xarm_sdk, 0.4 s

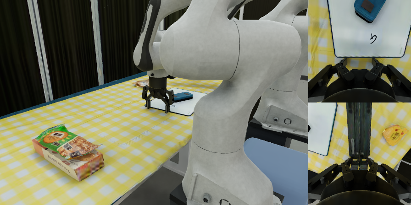R 424 -499 78, -1 1 -100, 53 -85 -1, 58. L 412 -30 7, 0 -1 -100, -98 -20 0, 85. Camera -184 667 412, 61 -69 -38, -75 -66 0
right.set_servo_cartesian([423.9, -499.4, 78.1, -179.5, 0.2, 32.1])
right.set_gripper_position(576)
left.set_servo_cartesian([412.2, -29.9, 6.8, -180.0, -0.3, -78.3])
left.set_gripper_position(849)

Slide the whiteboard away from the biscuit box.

right.set_servo_cartesian([423.9, -499.3, 78.1, -179.4, 0.2, 32.1])
right.set_gripper_position(173)
left.set_servo_cartesian([416.1, -43.1, 6.8, -180.1, -0.3, -78.1])
